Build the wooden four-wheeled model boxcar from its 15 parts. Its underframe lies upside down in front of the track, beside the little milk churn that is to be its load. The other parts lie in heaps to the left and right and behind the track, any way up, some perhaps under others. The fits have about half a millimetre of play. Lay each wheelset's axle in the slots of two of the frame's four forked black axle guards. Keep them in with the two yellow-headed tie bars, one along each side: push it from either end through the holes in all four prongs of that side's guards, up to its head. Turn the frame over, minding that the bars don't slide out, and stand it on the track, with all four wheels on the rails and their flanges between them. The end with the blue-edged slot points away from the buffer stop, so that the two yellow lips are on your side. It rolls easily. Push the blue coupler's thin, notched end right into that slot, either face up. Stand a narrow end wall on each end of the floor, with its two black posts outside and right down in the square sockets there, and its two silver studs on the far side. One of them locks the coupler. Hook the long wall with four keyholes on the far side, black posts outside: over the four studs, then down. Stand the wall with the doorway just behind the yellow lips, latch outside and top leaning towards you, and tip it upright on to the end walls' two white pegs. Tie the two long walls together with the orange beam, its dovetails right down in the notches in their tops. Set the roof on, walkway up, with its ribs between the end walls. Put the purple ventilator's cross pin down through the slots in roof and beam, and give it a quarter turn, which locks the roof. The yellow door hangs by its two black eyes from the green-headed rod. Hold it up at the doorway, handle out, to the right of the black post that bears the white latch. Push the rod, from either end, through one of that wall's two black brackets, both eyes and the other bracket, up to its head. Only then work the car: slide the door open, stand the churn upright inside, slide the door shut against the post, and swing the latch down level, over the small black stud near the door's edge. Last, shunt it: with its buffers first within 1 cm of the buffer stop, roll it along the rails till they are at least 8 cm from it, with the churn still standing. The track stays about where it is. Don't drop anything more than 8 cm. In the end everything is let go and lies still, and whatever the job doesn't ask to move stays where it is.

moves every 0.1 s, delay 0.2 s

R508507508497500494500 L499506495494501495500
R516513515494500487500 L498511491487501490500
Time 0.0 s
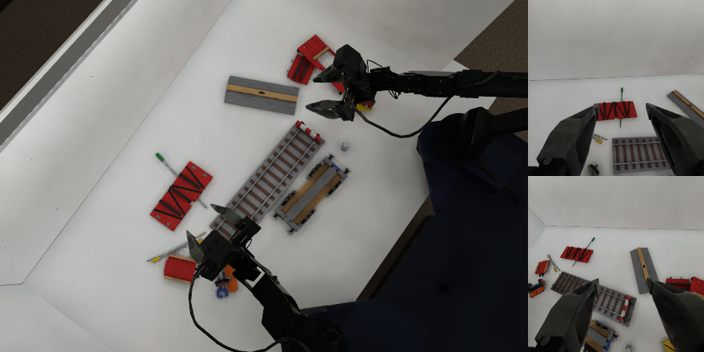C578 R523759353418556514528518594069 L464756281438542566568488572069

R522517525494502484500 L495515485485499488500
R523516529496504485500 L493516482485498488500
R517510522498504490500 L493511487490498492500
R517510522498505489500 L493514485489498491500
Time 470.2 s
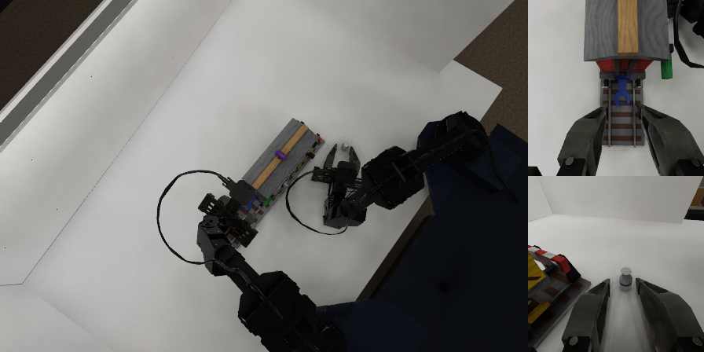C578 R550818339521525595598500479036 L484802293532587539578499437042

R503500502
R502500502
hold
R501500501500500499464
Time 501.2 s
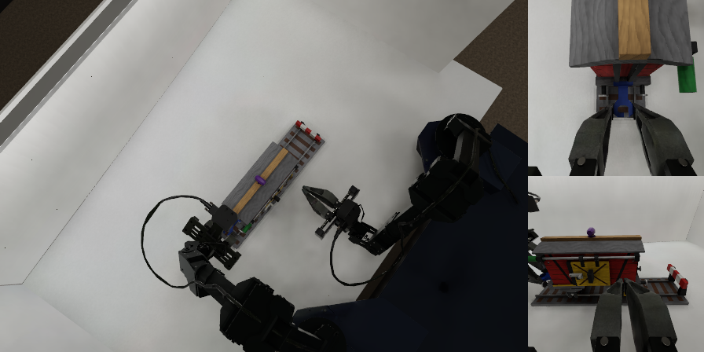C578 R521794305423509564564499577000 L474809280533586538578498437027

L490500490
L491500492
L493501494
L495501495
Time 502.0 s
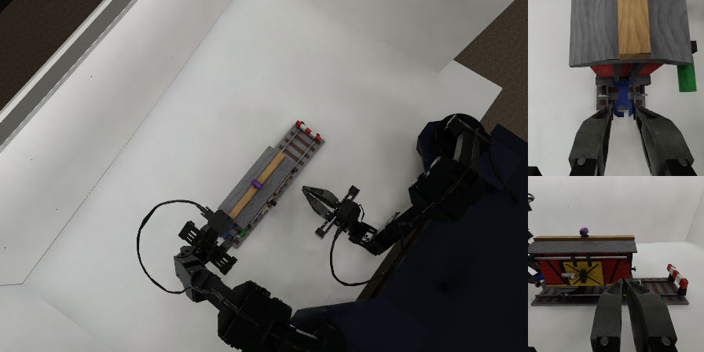C578 R521794305423509564564499577000 L472809278533586538578498437027

L497500498
L498500499
hold
hold
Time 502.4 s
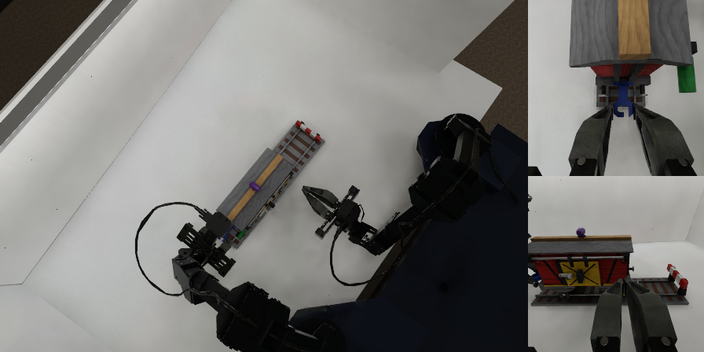C578 R521794305423509564564499577000 L471809277533586538578498437027

L499500500500500501517
L499500500500500501517
L499500500500500501514
hold
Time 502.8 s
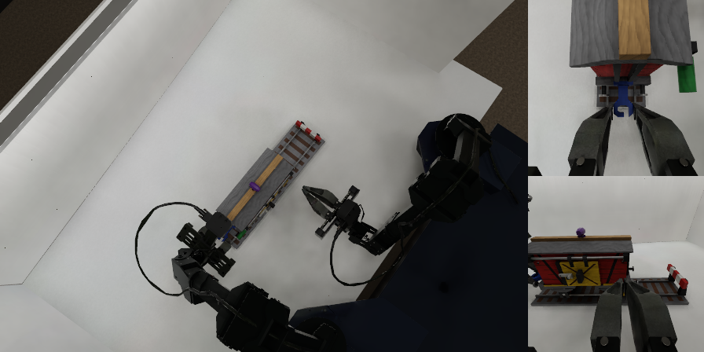C578 R521794305423509564564499577000 L471809276533586538578498437040

hold
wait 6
L497489496
L494479491
L489469487
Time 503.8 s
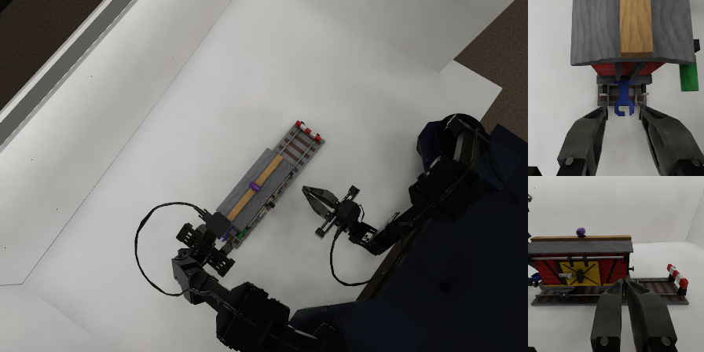C578 R521794305423509564564499577000 L471809276532587538577499437042

L487465486
L487458487
L488454489
L492468493
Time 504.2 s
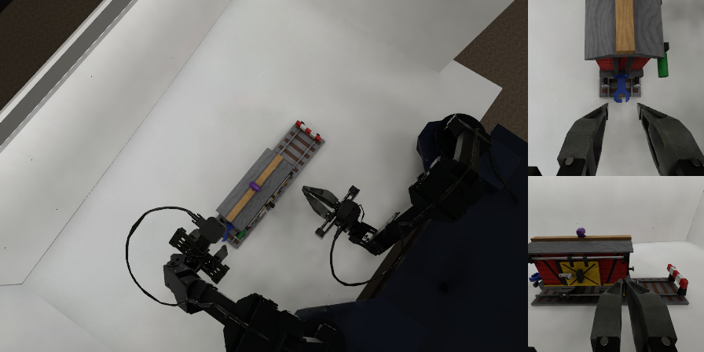C578 R521794305423509564564499577000 L468799272533586538577499437042

L495485497
L497496500
L497498501
L498498501
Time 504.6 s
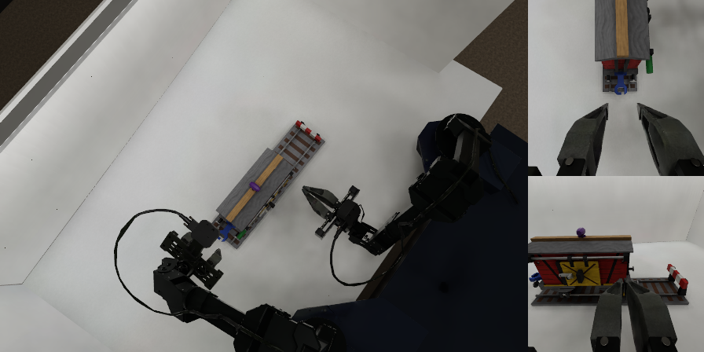C578 R521794305423509564564499577000 L466790270533587538577499436042

L498499500
hold
hold
hold
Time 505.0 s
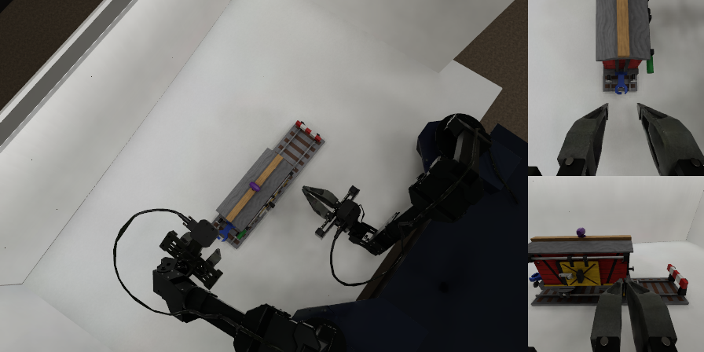C578 R521794305423509564564499577000 L466789270532587538577499437042

hold
hold
L504499499499501492460
L508498497498502484460
L516499494497504478472
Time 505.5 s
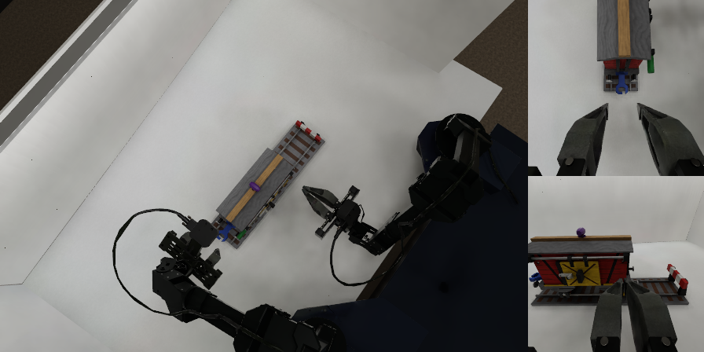C578 R521794305423509564564499577000 L465789270533586538577498437035

L521499492497504477492
L525500494497504477500
L523500497497504478500
L516501499498503484500
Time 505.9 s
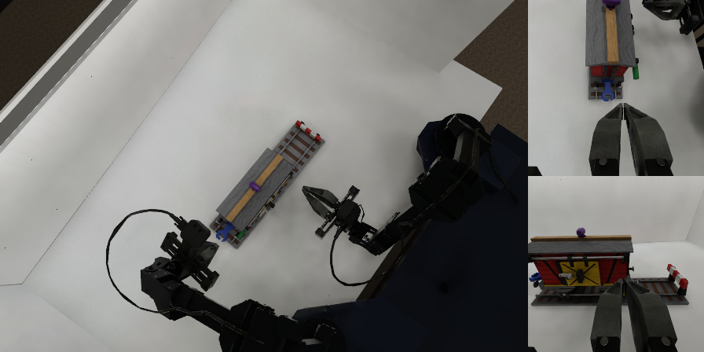C578 R521794305423509564564499577000 L471788268554577534572478435000

L513503502499502491500
L512505505500502495500
L511505506500501496500
L513506506500502496500
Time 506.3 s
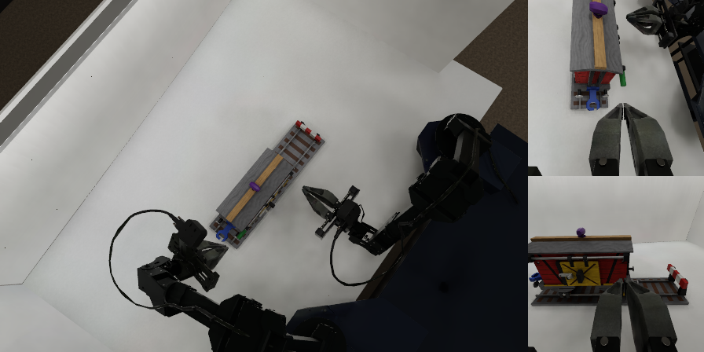C578 R521794305423509564564499577000 L475788267567567531566465434000

L513506505499502496500
L513506505499501496500
L514506505499501496500
L512505504500501497500
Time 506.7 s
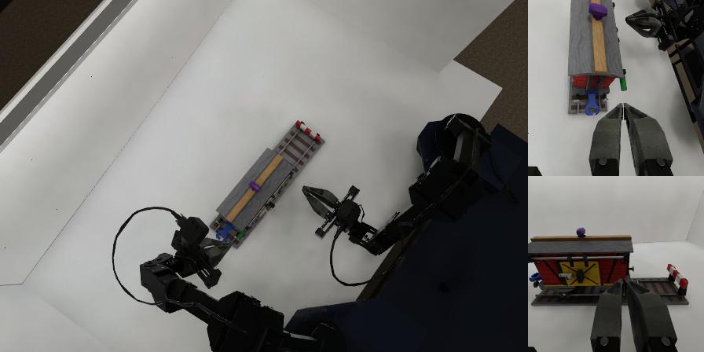C578 R521794305423509564564499577000 L478789269569565531565463434000

L509504502
L507503501
L507503500
L507502500
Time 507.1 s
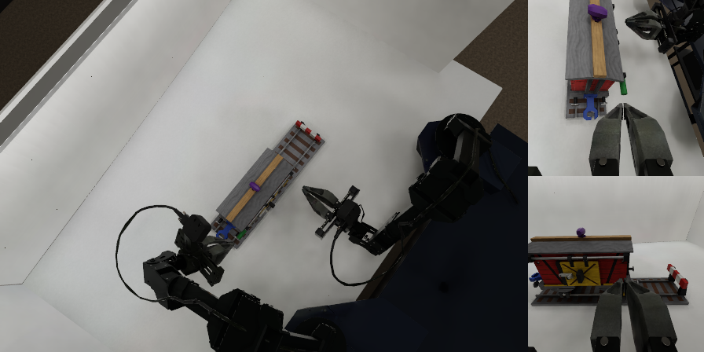C578 R521794305423509564564499577000 L479790270570565531564462434000

L506502501
L505502501
L503501501
L502501500
hold
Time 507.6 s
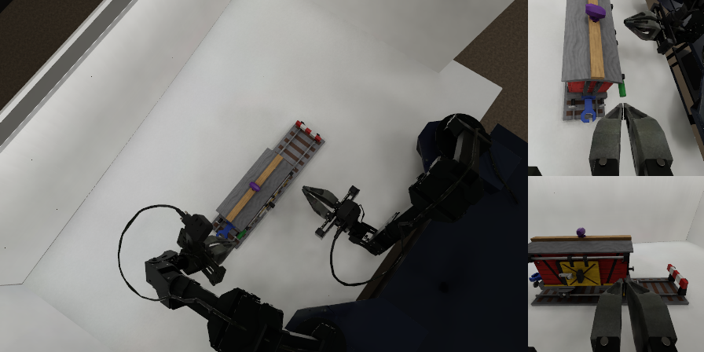C578 R521794305423509564564499577000 L480790270571564530564461433000

hold
hold
hold
L502499502
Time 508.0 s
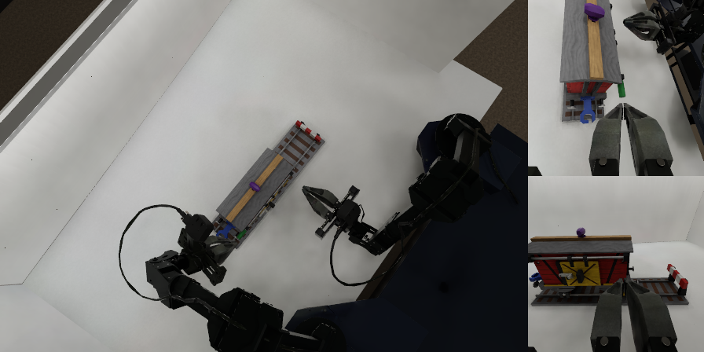C578 R521794305423509564564499577000 L481790270571564530563461433000

L503499504
L505499506
L505499506
L504498506
L503498505
L503497507
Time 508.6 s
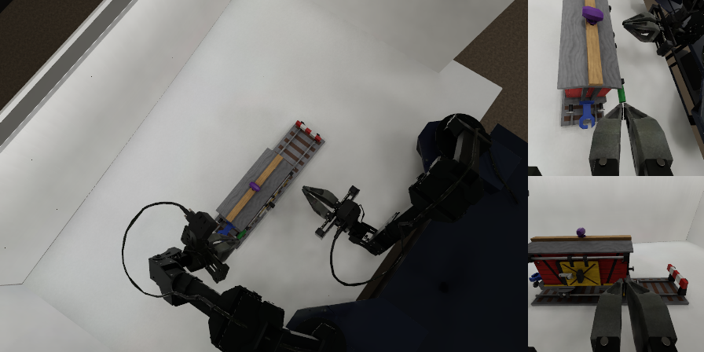C578 R521794305423509564564499577000 L483791272572563530563461433000

L504497507
L507497510
L508497512500500501500
L509497514
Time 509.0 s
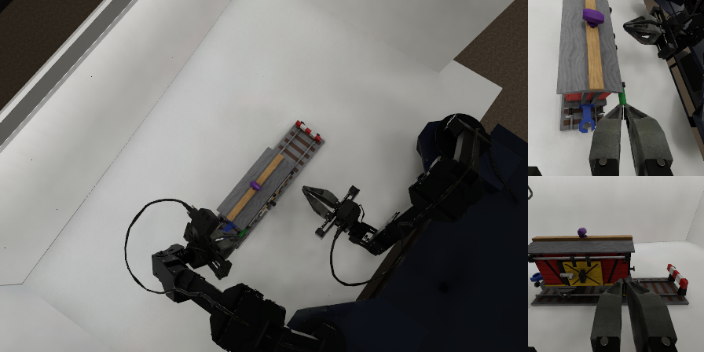C578 R521794305423509564564499577000 L484791274572563530563460433000

L510497514
L509497514
L510496514
L509496514
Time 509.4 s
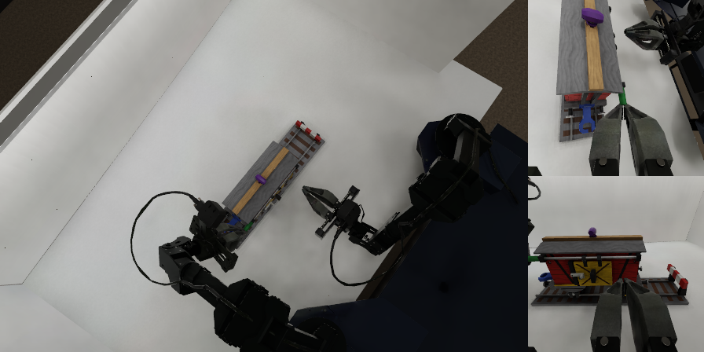C578 R521794305423509564564499577000 L488791278572563529562460433000

L510496514500500500500
L509496514
L510497514
L509497514
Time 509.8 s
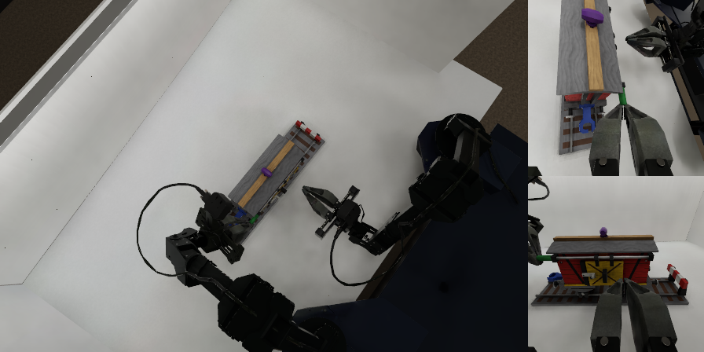C578 R521794305423509564564499577000 L491791283572563529562460432000

L508497514
L506497510
L505497509
L504497508
